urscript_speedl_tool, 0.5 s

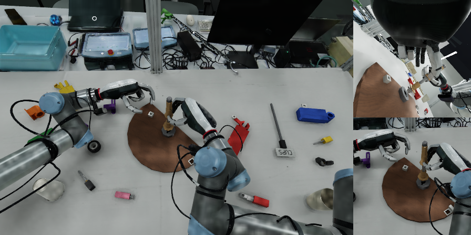R 9 668 409, -95 26 16, 16 0 99, 24, tips -29 115 188, -30 154 189, -52 159 185, -19 106 114, -62 116 85. L -95 682 461, 69 -24 -69, -67 15 -73, 62, tips -66 -92 182, -64 -172 185, -84 -159 173, -37 -102 119, -79 -117 77. Camera 844, 4 86 50, 100 -5 0

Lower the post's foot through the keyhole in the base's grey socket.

speedl(in_tool([-0.008, 0.000, 0.001, -0.01, 0.01, 0.01]), a=5) # right
rq_move(255) # right
set_thumb([0.000, 0.000, 0.000]) # right
set_index([0.000, 0.000, 0.000]) # right
set_middle([0.000, 0.000, 0.000]) # right
set_ring([0.000, 0.000, 0.000]) # right
set_little([0.000, 0.000, 0.000]) # right
speedl(in_tool([0.000, 0.000, 0.000, 0.00, 0.00, 0.00]), a=5) # left
rq_move(110) # left
set_thumb([0.000, 0.000, 0.000]) # left
set_index([0.000, 0.000, 0.000]) # left
set_middle([0.000, 0.000, 0.000]) # left
set_ring([0.000, 0.000, 0.000]) # left
set_little([0.000, 0.000, 0.000]) # left
